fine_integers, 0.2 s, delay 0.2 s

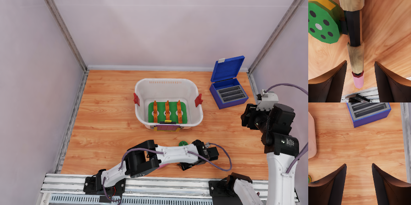R 267 -345 261, 81 -3 -58, -4 -100 0, 44. L 132 -56 23, 26 14 -96, -87 -40 -29, 47. Camera -89 48 970, 51 3 -86, 3 -100 -1
26659,-34549,26070,27779,-538,14332,4382,13205,-5629,2275,-24213,15508,-2104,4749

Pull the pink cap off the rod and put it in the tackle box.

26652,-34529,26079,27782,-517,14332,4348,13631,-5699,2374,-24275,15481,-2136,4689
